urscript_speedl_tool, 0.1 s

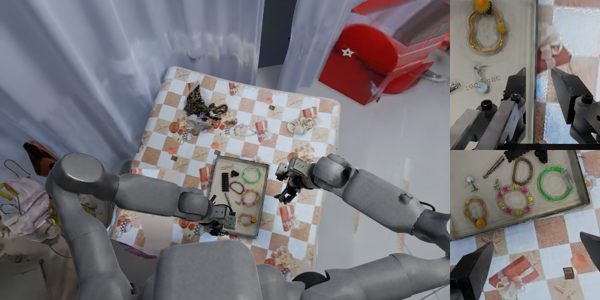R 174 1234 360, -37 92 14, 34 0 94, 84. L 0 1349 227, 38 92 -10, -20 -2 -98, 25. Camera 1415, -1 93 37, 100 1 0

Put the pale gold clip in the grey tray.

speedl(in_tool([0.000, 0.000, 0.000, 0.00, 0.00, 0.00]), a=5) # right
rq_move(10) # right
speedl(in_tool([0.062, 0.067, -0.146, 0.00, 0.00, 0.00]), a=5) # left
rq_move(179) # left
